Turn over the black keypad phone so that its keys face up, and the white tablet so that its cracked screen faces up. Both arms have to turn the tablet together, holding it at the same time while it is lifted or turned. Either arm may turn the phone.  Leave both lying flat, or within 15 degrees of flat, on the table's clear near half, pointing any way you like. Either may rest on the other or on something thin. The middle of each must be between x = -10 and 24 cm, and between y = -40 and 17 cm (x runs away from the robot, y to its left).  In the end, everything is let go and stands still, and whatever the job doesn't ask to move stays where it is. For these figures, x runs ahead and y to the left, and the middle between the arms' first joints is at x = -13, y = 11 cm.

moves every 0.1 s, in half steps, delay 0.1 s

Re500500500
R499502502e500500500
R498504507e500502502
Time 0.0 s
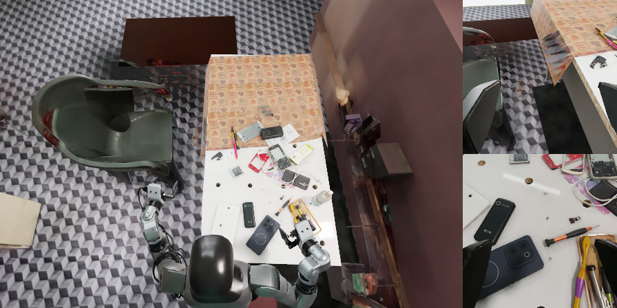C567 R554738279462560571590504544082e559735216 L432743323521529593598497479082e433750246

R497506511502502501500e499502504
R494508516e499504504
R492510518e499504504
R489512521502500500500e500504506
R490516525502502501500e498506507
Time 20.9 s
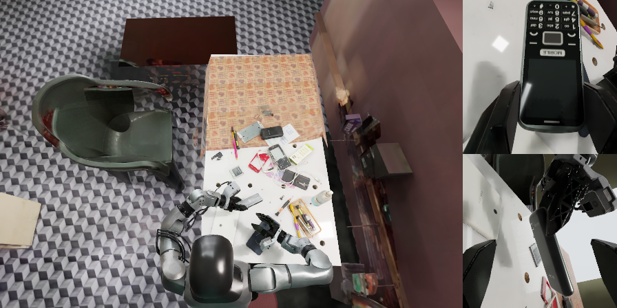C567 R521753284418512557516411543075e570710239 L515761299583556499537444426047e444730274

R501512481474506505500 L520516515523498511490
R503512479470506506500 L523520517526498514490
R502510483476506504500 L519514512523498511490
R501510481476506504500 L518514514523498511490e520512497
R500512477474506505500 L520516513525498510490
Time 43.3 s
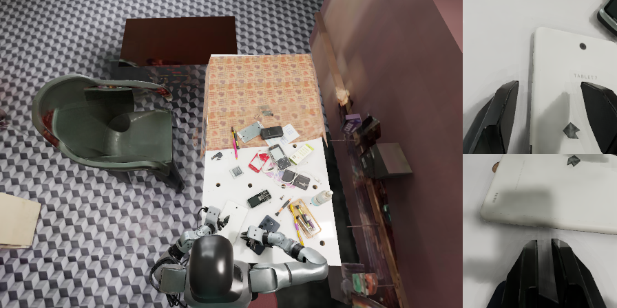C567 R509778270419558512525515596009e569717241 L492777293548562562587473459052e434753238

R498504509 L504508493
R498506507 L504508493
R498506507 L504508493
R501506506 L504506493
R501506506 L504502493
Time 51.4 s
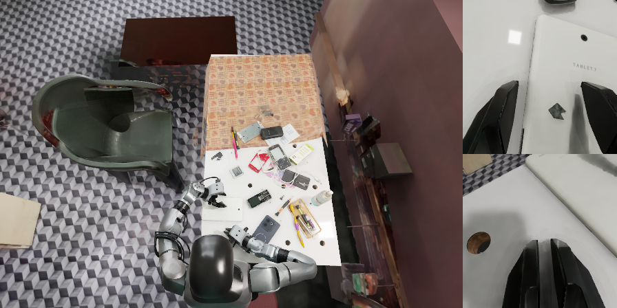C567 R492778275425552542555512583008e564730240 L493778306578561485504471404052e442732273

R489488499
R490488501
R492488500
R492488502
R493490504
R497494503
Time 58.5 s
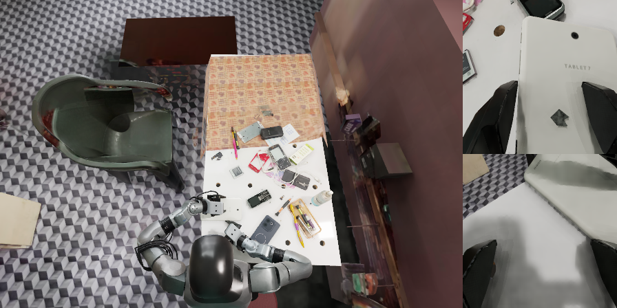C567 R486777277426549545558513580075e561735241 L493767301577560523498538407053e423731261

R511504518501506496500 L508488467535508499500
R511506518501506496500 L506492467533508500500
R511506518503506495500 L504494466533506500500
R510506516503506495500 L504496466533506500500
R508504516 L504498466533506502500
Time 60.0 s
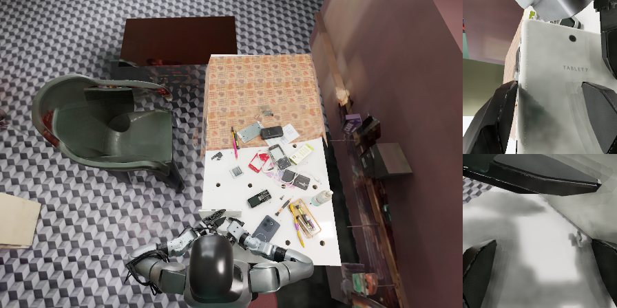C567 R492777280430552549562510578075e563732241 L493760290578524558499593463053e416735246

R511480472497492503500 L494518485504502507500
R508474475497488503500 L495518489500500506500
R509472477497486503500 L496518491497500505500
R508474475495486503500 L496518491495500505500
R511474477494484501500 L496518491495502505500
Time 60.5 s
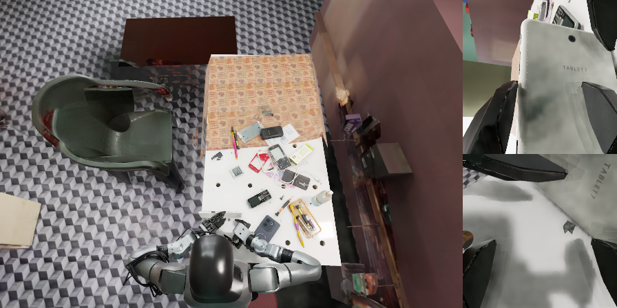C567 R498774278430555546559507581075e567724240 L493760289578522559498594467053e416735245

R511474479494484501500 L496518493495502505500
R512474481494484501500 L496518493495500505500
R508474483496484501500 L497516495495500503500
R511474487496484499500 L497512495
R510474489496484499500 L499510496
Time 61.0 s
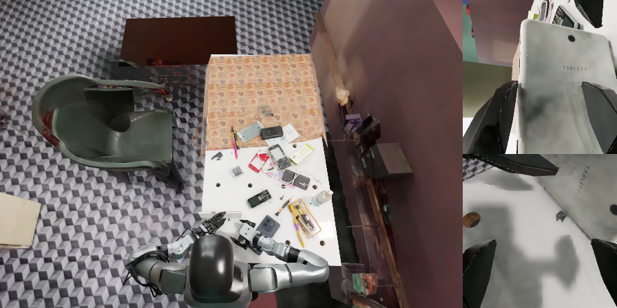C567 R504770276429559539551505586075e569714240 L493760289578522559497595468053e416735245

R512474491494482500500 L497510497
R510474491494482500500 L497510497
R512474497496482499500 L497510497
R513476501495482497500 L497510497
R513476503495482497500 L497510497
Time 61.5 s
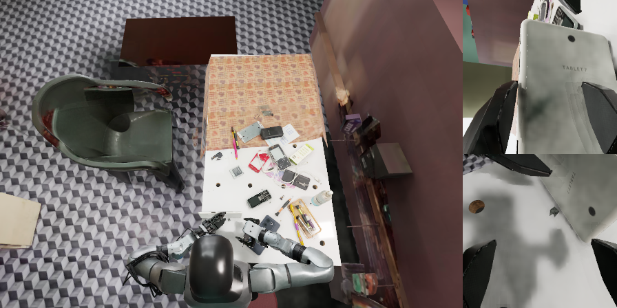C567 R508765277428563530541504591075e570706241 L493760288578522559497595468053e416735245

R515480502495484495500 L498510499
R516482506495482495500 L498510499
R515482511494482493500 L498510499
R516484513494482491500 L497510497
R516486513494482491500 L497510497
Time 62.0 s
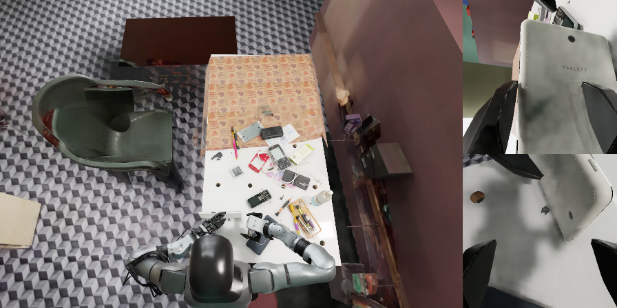C567 R512761281429568520529502596075e569702243 L493760288578522559498595468053e416735245

R512488515493480489500 L498510499
R509488518493478489500 L498510499
R507488521493476487500 L497510497
R507494513495482489500 L497510497
R501498510495484489500 L498510499
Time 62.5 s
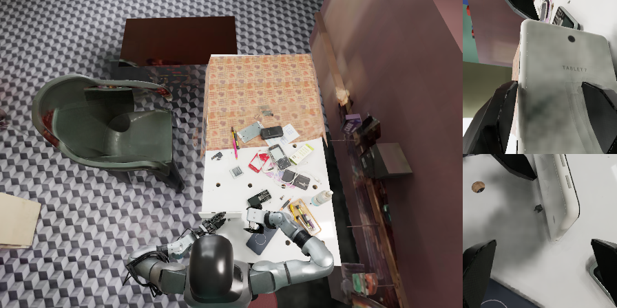C567 R513758286432573508515503599075e568703247 L493760288578522559498595468053e416735245

R494500510495482489500 L498510499
R489498515495482489500 L498510499
R498500509496488491500 L497510497
R496504501497494495500 L497510497
R489504497 L498510499
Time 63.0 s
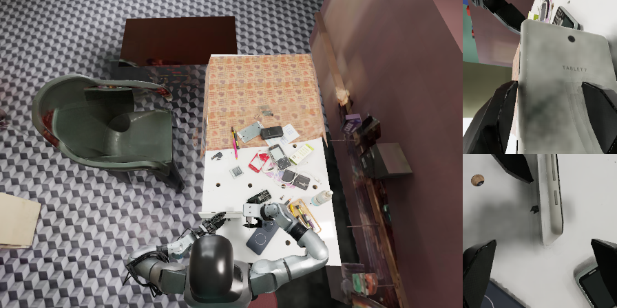C567 R511758288437577501505504600075e567707252 L493760288578522559498595468053e416735245

R481500499 L498510499
R483500496 L498510499
R485500498 L497510497
R487500497 L497510497
R487498497 L498510499
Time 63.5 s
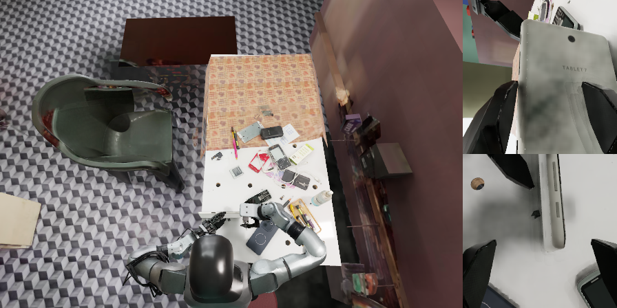C567 R508758288437578500505504600075e566709254 L493760288578522559498595468053e416735245

R487500497 L498510499
R486498495 L498510499e500506492
R489498497 L497510497
R491498496 L498510499
R489498497 L498510500
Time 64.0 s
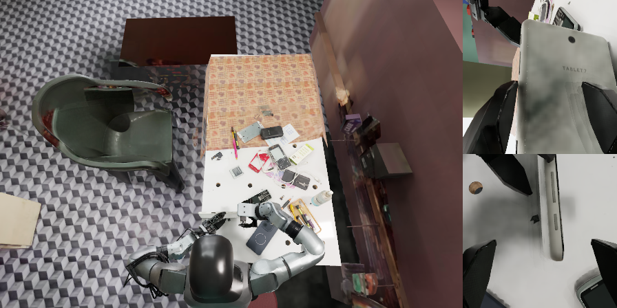C567 R506758289437578500505504600075e565710255 L493760288578522559498594467053e416736244

R489498497 L498510499
R486498495 L498510499
R488498495 L498510499
R488498495 L498510499
R486496495 L498510499
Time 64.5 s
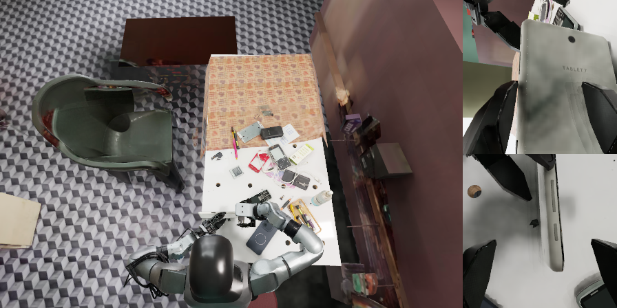C567 R504759289438578500505504600075e565711256 L493760288578522559498595467053e416736244

R486496495 L498510499
R486498495 L498510499
R490498494 L498510499
R493498496 L498510499
R495496495 L498510499
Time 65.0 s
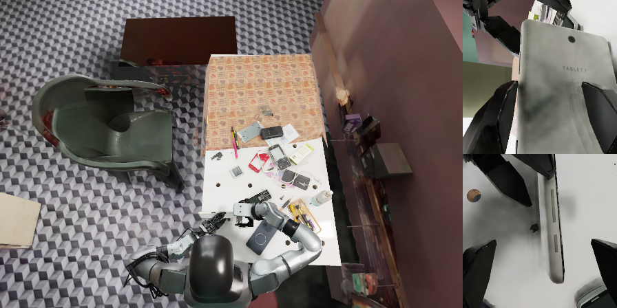C567 R503759289438578500505504600075e564711257 L493760288578522559498595467053e416736244

R495496495 L498510499
R497496495 L498510499
R495496495 L498510499
R497496497 L498510499
R498498499 L498510499
L498510499
L498510499
L498510499
L498510499
L498510499
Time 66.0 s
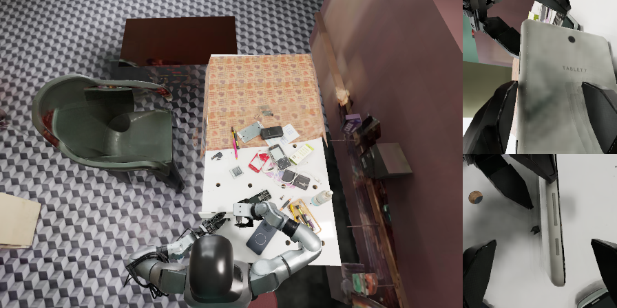C567 R502758289437578499504504600075e564711258 L493760288578522559498595467053e416736244

L498510499
R500498500500500500460 L498510499
R500498500500500500460 L498510499
R500498500500500500460 L498510499
R500500500500500498460 L498510499
R500500500500500498471 L498510499
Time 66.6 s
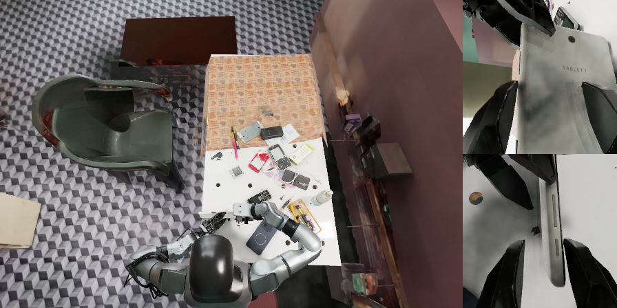C567 R502758289437578500505503600011e564711258 L494760288578522558498594467053e416736244

R499500496498498500489 L498508499
R499502496498498500492 L496510501
R499500496498498500492 L496510501
R499502496498500500492 L496508501
L496500501
L498492500498500500500
L497486503
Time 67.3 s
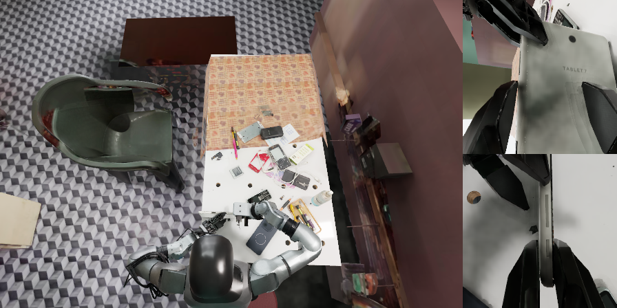C567 R502758289437578500504504600008e564711258 L494760288578523558497594467053e416735244

L495486503484498500500
L493488504469498500500
L489490507463496499500
L488492511461496500500
L487492514461494502500
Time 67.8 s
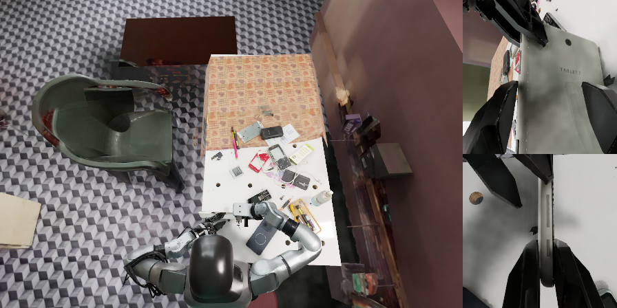C567 R502758289437578499504505600008e564711258 L493759286579536549496584446053e415733245

L484494517462494504500
L488490511463494501500
L490488511465496501500
L490486511465496499500
L491486513465496499500
